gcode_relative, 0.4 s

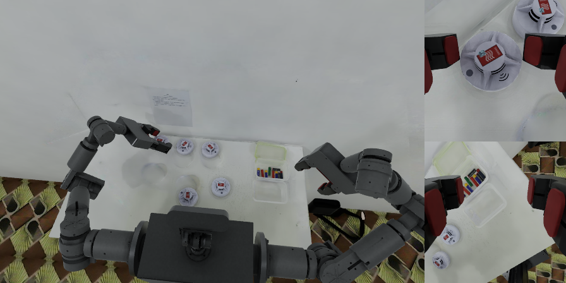R 346 -423 286, 30 0 -95, -65 -73 -21, 106. L 608 281 51, 38 -42 -82, -73 -68 1, 74. Camera -135 -40 1271, 53 4 -85, 9 -100 1

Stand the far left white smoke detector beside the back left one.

T2 G91 G1 X0.1 Y-0.8 Z-3.1 A0.1 B-0.6 C0.4 S62.4
